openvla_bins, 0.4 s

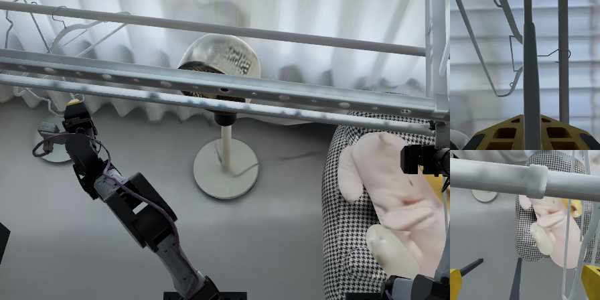R 458 19 1240, 1 -5 100, 100 -1 -1, 94. L -380 -116 1424, -28 -87 40, 0 -42 -91, 6. Camera 1445, 0 -43 -90

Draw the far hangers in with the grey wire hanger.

128 128 128 128 128 128 255 138 131 124 129 134 147 0
